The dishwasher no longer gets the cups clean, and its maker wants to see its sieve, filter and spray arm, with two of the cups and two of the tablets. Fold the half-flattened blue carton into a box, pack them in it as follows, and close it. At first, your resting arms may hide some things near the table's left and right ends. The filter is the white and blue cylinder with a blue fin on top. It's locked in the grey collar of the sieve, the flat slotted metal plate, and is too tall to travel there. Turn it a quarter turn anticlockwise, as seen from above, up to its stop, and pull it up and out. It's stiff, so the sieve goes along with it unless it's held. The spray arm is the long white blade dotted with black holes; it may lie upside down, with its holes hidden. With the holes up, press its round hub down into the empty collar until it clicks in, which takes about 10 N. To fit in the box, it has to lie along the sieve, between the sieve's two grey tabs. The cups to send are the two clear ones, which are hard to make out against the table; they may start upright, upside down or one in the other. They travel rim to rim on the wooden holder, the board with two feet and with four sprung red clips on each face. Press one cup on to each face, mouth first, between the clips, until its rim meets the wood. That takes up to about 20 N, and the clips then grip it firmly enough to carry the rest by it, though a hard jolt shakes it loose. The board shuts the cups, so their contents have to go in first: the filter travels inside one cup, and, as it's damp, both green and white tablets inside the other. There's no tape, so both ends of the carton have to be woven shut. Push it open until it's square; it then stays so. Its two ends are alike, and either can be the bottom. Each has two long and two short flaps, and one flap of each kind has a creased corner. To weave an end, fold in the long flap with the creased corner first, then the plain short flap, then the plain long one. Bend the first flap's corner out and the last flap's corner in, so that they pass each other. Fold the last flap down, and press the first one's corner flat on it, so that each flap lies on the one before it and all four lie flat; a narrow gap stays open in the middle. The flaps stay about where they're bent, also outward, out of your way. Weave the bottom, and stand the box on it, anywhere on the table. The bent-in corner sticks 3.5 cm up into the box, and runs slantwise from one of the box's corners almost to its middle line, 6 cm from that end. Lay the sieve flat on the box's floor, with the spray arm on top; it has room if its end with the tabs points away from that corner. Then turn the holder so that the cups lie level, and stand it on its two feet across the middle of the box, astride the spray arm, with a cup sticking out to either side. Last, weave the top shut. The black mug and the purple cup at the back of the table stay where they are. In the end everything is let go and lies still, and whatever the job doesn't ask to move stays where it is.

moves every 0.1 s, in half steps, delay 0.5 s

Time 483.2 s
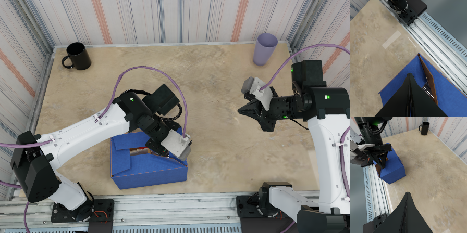C561 R542663344430565529539501592000 L501691327550585484442519421000

L502486538516490543500
L505500534514488537500
L505508528511490529500
L493508513506492522500
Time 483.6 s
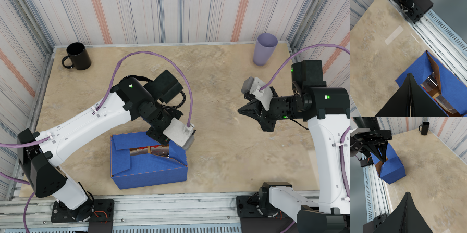C561 R542663344430565529539501592000 L504682333544589492441522422000

L493508507503494514500
L498506504501496508500
L504508504500498504500
L504508504
